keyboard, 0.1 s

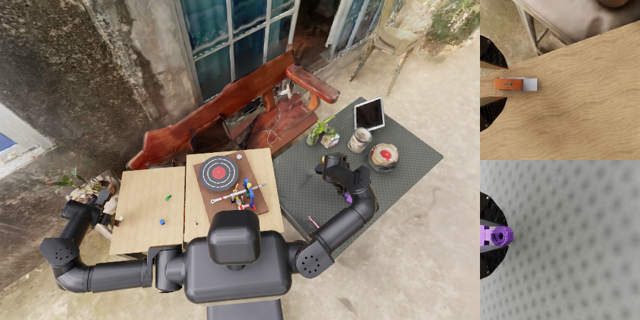R 544 1254 487, 37 89 -26, 57 0 82, 22. L -677 1237 324, 1 100 9, 96 1 -26, 33. Camera 1300, -2 87 49, 100 2 0

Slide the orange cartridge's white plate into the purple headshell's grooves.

R> x22 L> a1 f5 w1 i1
